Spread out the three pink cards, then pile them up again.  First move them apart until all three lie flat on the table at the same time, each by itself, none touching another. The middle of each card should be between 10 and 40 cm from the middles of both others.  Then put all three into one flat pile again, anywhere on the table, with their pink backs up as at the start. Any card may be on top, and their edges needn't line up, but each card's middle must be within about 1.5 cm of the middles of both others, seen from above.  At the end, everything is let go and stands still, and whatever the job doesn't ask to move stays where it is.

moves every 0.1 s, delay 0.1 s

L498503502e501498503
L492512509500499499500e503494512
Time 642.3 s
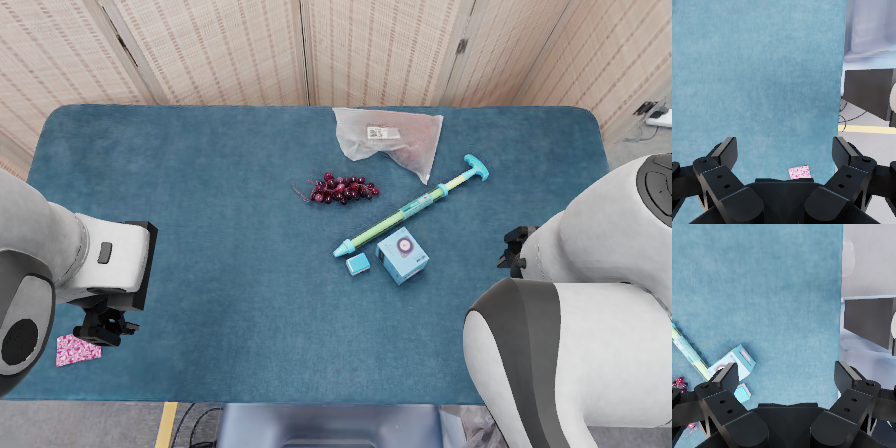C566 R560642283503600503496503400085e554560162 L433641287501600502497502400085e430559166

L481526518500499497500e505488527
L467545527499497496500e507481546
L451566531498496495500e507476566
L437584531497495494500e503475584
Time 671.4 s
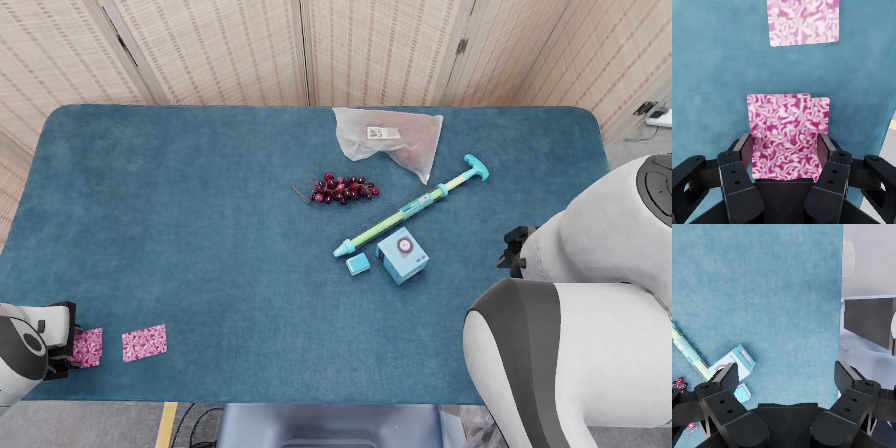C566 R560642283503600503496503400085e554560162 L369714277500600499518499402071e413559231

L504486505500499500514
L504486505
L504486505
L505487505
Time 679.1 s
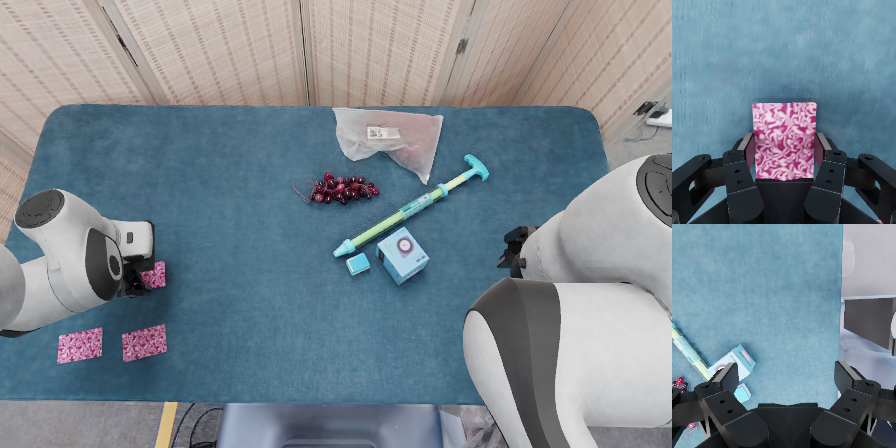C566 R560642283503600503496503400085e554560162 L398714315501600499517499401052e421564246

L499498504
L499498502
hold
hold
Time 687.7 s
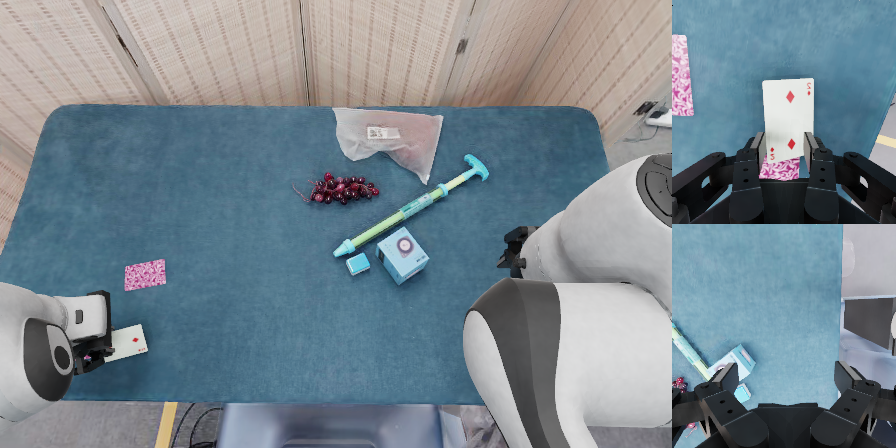C566 R560642283503600503496503400085e554560162 L386705280500600502521502402019e421553218

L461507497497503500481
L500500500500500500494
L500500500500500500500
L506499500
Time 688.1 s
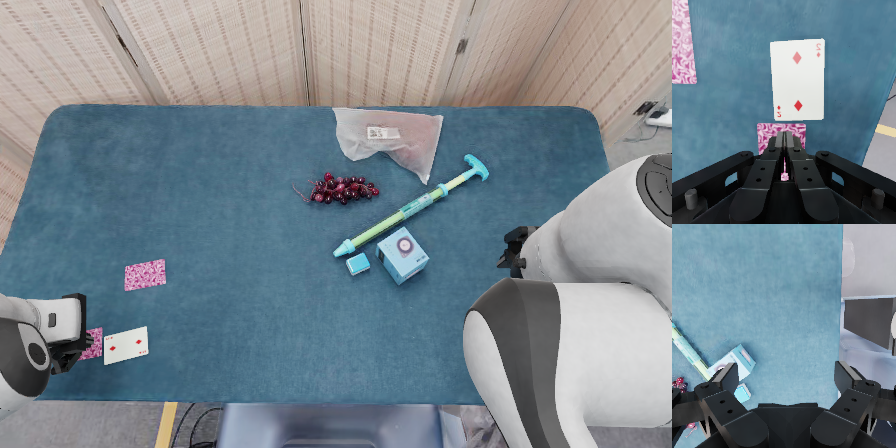C566 R560642283503600503496503400085e554560162 L380704280499600502519503402001e420554219

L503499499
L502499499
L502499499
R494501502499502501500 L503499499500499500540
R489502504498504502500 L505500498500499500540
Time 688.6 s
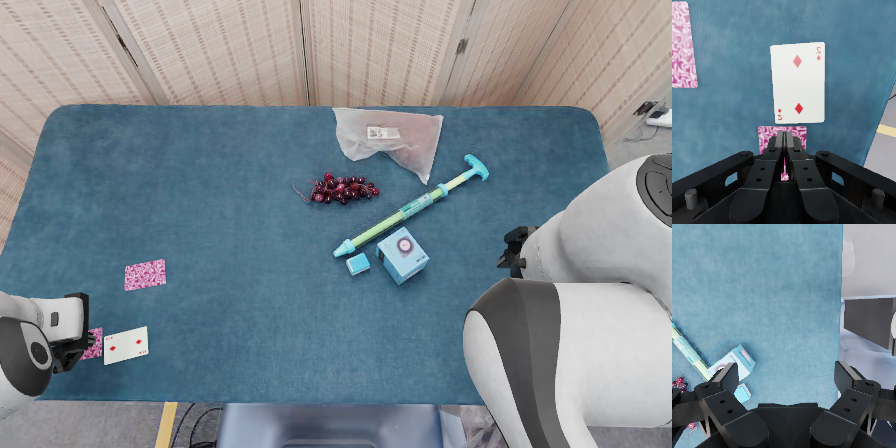C566 R560642283503600503496503400085e553559162 L380704280499600502519503402001e420554219

R475505510496508504494 L507500498500498500540
R461508515493511507494 L510500498500498500540
R460508517492511507494 L511500498500498500540
R457508521491512507500 L512501497499498500539
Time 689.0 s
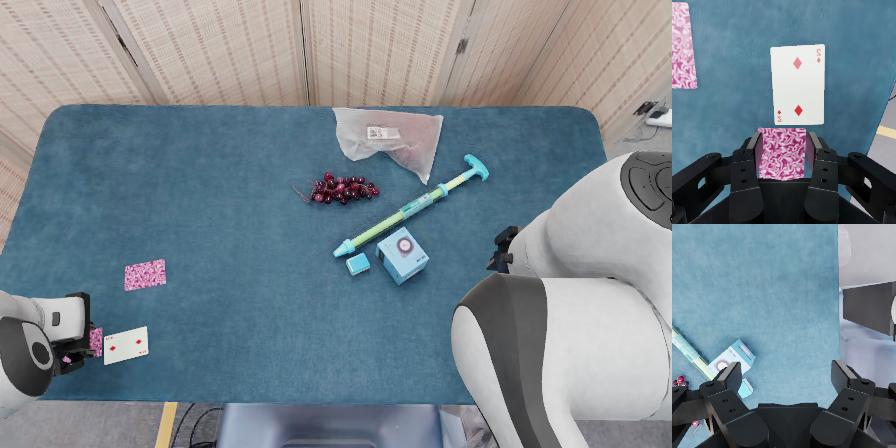C566 R553643284499600500487500401079e553558165 L381705280500600502520502402053e420554219

R455508524490513508500 L512501497499498500526
R460507522491512507500 L511501497500499500513
R457507522491513507492 L511501497
R455508522491514508492 L511502496500499500500
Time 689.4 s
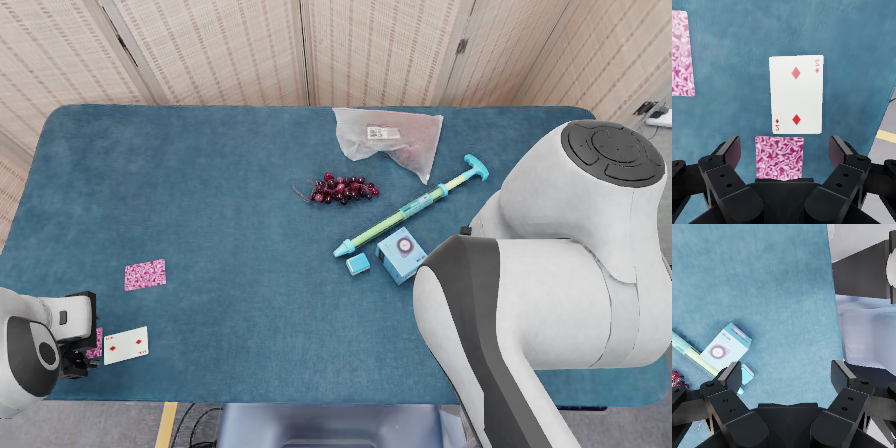C566 R542646288493600494476492403079e553555175 L384705280500600501521501402079e420554219

R459506519491512507492 L510502497
R457507520491512508495 L511503497
R455508521491513508495 L511503498500498500500
R459507519492512507495 L511503498
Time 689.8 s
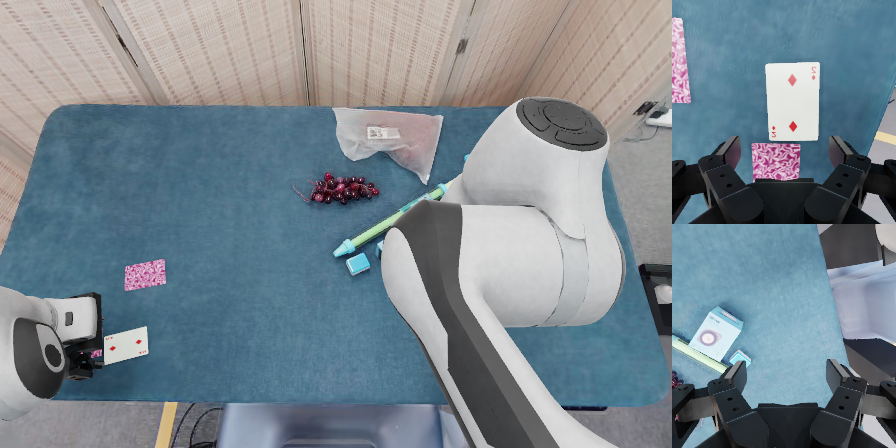C566 R530649292484598488465483408067e553552185 L386706279500600501522501402079e421554219

R456509520491513507495 L511505498
R454510521491514508500 L511506498499498500500
R458509520492512508500 L510506497
R456511521492513508500 L510508498
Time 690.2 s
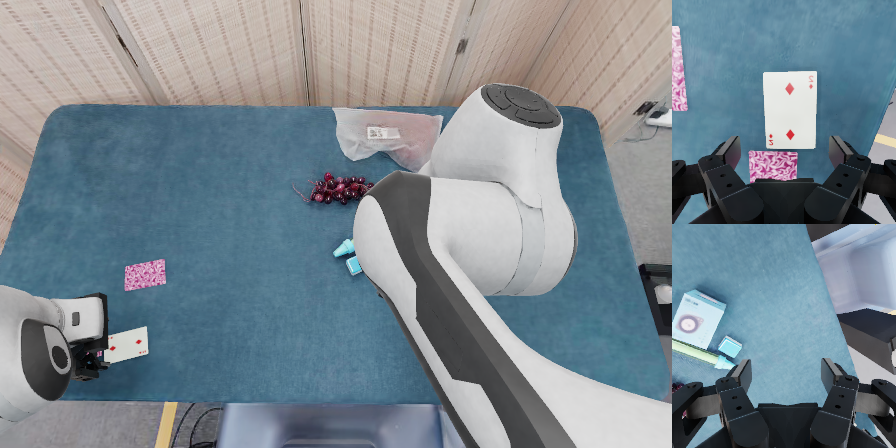C566 R519651295476596483455474415062e552551193 L388707279501600501523500403079e421554220

R454512523492514508500 L510510498499497500500
R458511522494513507500 L509510498
R456513522493513507491 L508513498
R453514522493514508491 L507515498
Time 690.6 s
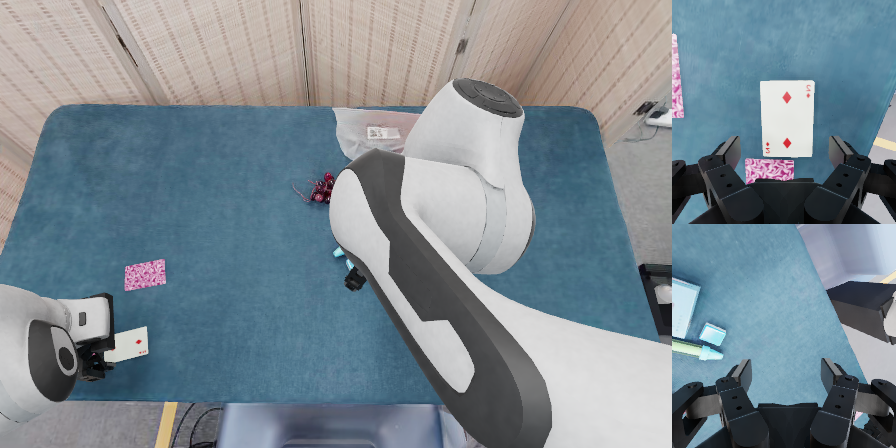C566 R508654299468592479448464423062e551551202 L390708279501600500524500403079e421554220

R458513521494513507492 L505515498
R456514521493513507495 L503516498
R454515521493514508500 L502516499
R458514520494513507500 L501515499
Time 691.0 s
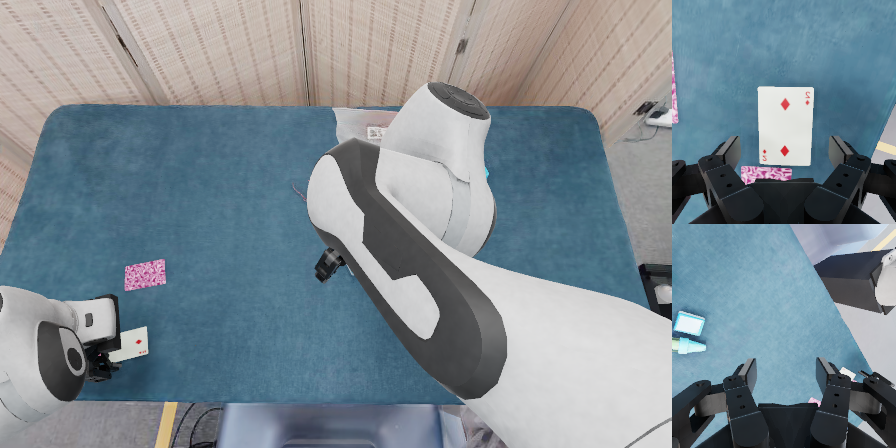C566 R497658302459588477441455433049e550552210 L392710278501600501526500403079e421554223

R456516520493513507500 L500515499
R454517519493514507500 L500514499
R458515518494513507500 L499513499
R456517518493514507492 L498512499
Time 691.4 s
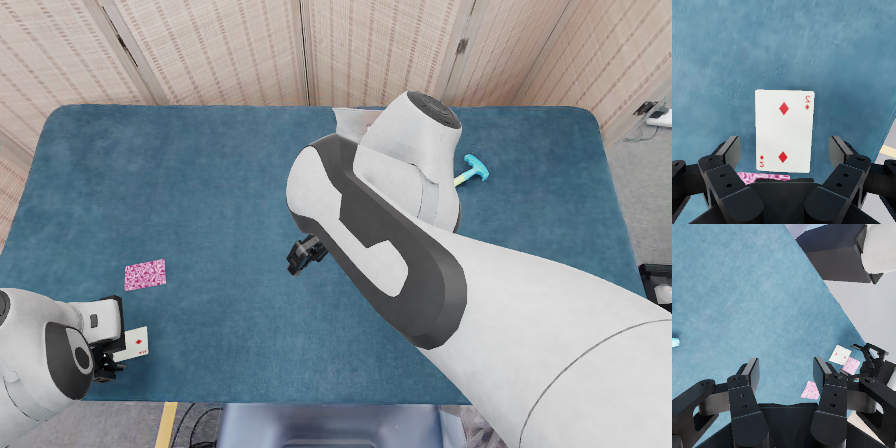C566 R485662304451584477437447443049e549554217 L392712278501600500526500404079e421555225

R454519518493515508492 L498511499
R459517517494513507492 L497510500
R457520516493514507500 L497508500
R455521516492515507500 L497508500
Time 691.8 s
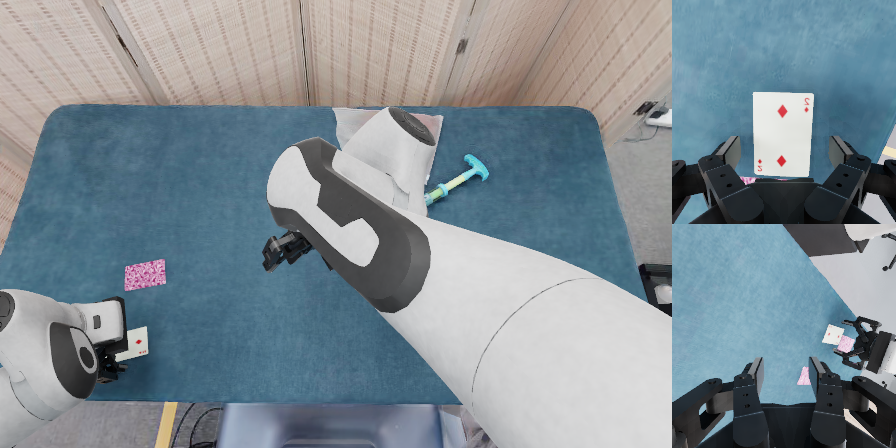C566 R474667306443579478434440455041e546556224 L393713278501600500526500403079e421556227

R459519515493513507500 L496507500
R458521514493514507500 L496507500
R457523513493514507500 L496506500
R461522513494514507500 L497505501
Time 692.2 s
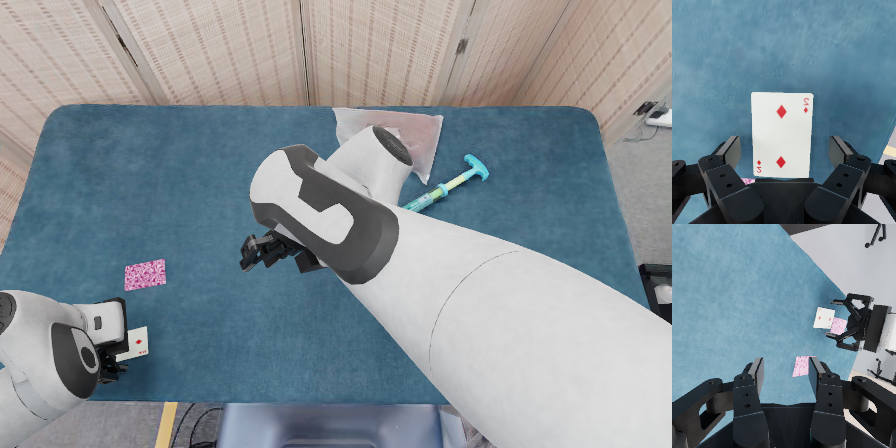C566 R463672307435573480434432468041e544559230 L393714277501600500525500403079e420556228

R463522511494512506500 L497503502
R468520510495511505500 L498501503
R472517510495510505500 L499499502
R476514510496509504500
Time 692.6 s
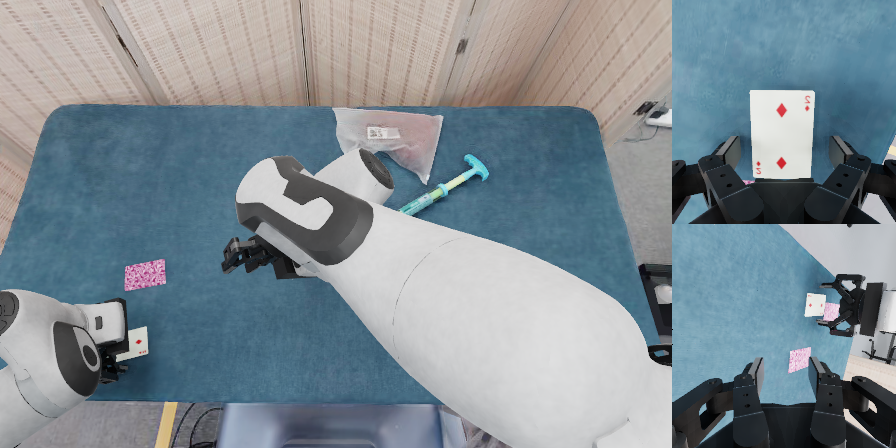C566 R455678307429569483435427479041e541562236 L392715278500600500525499403079e420557230

R479512510497508503500
R482510510498507503500
R485507510499506502500
R487507509499505502500
